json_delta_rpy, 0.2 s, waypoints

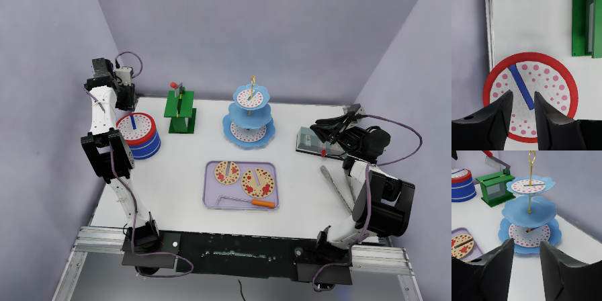R 387 -263 274, 60 79 12, 79 -61 0, 31. L 477 465 216, 63 3 -77, -1 -100 -5, 26. Camera -194 35 921, 56 3 -83, 6 -100 1

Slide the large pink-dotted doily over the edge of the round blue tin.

{"right": {"position": {"x": -0.1, "y": 0.3, "z": -0.1}}, "left": {"position": {"x": -5.5, "y": -3.6, "z": -17.2}, "rotation": {"roll": -2.3, "pitch": 3.1, "yaw": 0.4}}}
